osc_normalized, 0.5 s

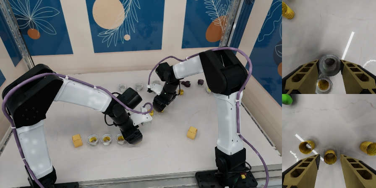R 378 -140 25, 19 19 -96, 72 -69 1, 47. L 209 0 32, 13 -35 -93, -94 -33 0, 47. Camera -297 19 676, 77 -7 -64, -9 -100 0

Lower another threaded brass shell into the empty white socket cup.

[0.000, -0.002, 0.003, 0.000, 0.000, 0.000, -0.02, -0.001, 0.002, -0.002, 0.003, 0.003, 0.000, 0.07]
